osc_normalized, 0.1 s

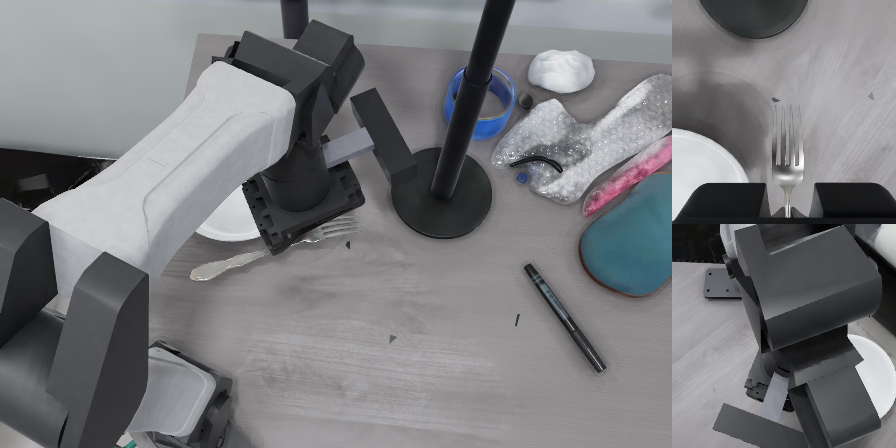R 177 74 91, 7 -12 -99, -33 -94 9, 4. Camera 35 -182 791, 27 30 -92, 75 -66 0

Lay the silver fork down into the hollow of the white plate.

[-0.022, 0.085, 0.005, 0.002, 0.014, 0.087, 1.00]
